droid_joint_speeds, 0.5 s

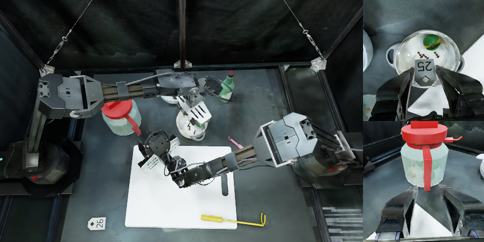R joints 9 45 -3 78 -59 -49, 78 141 74, 74 64 -21, 66 -75 0, 34. L joints 16 35 -21 1 74 -20, 147 -21 72, 2 -2 -100, -81 -58 0, 36. Camera -223 11 811, 44 0 -90, -3 -100 -1

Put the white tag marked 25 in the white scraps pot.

[0.00, 0.00, 0.00, 0.00, 0.00, 0.00, 0.47, 0.00, 0.03, 0.04, 0.00, -0.07, 0.00, 1.00]
